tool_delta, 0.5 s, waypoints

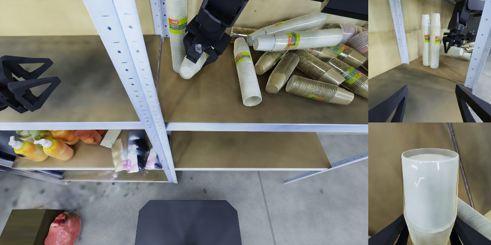R 34 312 381, -30 95 10, -85 -31 43, 48. L -302 262 280, 82 -1 57, 57 0 -82, 67. Base. Camera 406, 0 87 49, 100 0 0

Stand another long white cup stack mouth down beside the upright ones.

R479513444466535544489 L500500500500500500501 B500500500
